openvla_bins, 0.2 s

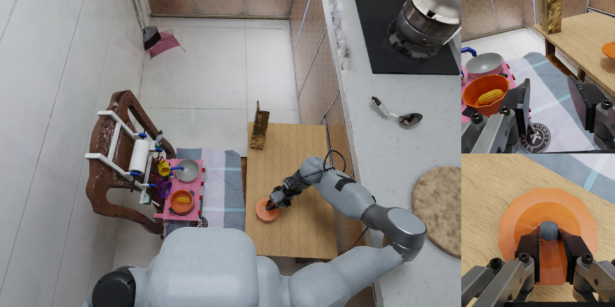R 165 233 1264, -45 56 69, -46 -81 35, 19. L -154 318 1107, 40 -64 66, 91 39 -17, 35. Camera 1420, 1 -41 -91

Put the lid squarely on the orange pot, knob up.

106 125 127 128 128 128 0 128 128 128 128 128 128 88
